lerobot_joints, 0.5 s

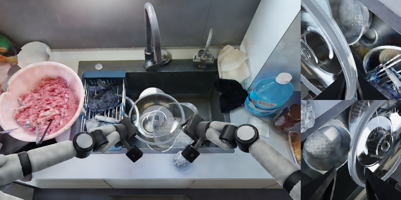R joints -68 88 -76 -127 -26 -26 -29, 347 -143 364, 28 50 -82, 40 72 57, 40. L joints -70 65 -88 -132 -31 7 -32, 359 42 323, 37 -43 -82, -42 71 -57, 12. Camera 46 -44 1287, 41 3 -91, 2 -100 -2
{"right_j1.pos": -67.5, "right_j2.pos": 87.5, "right_j3.pos": -76.1, "right_j4.pos": -127.3, "right_j5.pos": -25.7, "right_j6.pos": -26.0, "right_j7.pos": -28.9, "right_grip.pos": 44, "left_j1.pos": -69.5, "left_j2.pos": 65.4, "left_j3.pos": -87.8, "left_j4.pos": -132.0, "left_j5.pos": -31.2, "left_j6.pos": 7.4, "left_j7.pos": -32.4, "left_grip.pos": 14}

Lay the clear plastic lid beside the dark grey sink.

{"right_j1.pos": -63.2, "right_j2.pos": 81.1, "right_j3.pos": -77.2, "right_j4.pos": -126.2, "right_j5.pos": -29.5, "right_j6.pos": -18.8, "right_j7.pos": -28.2, "right_grip.pos": 45, "left_j1.pos": -69.5, "left_j2.pos": 65.4, "left_j3.pos": -87.8, "left_j4.pos": -132.0, "left_j5.pos": -31.2, "left_j6.pos": 7.4, "left_j7.pos": -32.4, "left_grip.pos": 0}
